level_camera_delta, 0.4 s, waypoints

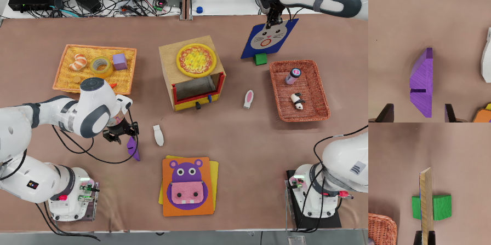R 383 785 776, 2 100 1, -21 0 98, 6. L -250 899 261, 6 98 -20, 96 0 28, 56. Camera 1034, -1 94 35, 100 1 0

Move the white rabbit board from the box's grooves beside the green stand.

R498503502500500501494 L500500500500500500501
